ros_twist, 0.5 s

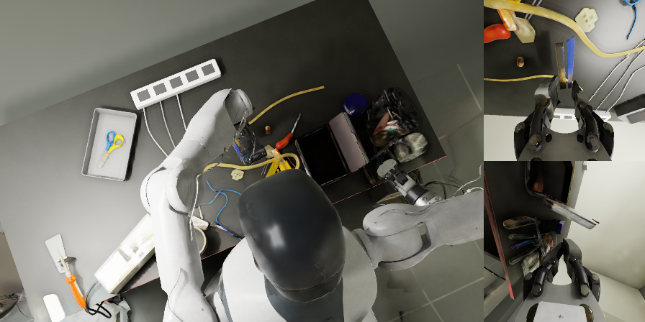R 181 -389 104, 89 28 -36, 30 22 93, 0. L 433 -30 80, -5 0 -100, -12 99 0, 21. Camera 48 104 1800, 18 -7 -98, -39 -92 0

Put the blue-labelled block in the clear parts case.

right_twist: {linear: {x: 0.000, y: 0.000, z: 0.000}, angular: {x: 0.00, y: 0.00, z: 0.00}}
right_gripper: {position: 0.000}
left_twist: {linear: {x: -0.086, y: -0.141, z: 0.000}, angular: {x: -0.24, y: 0.07, z: -0.11}}
left_gripper: {position: 0.000}
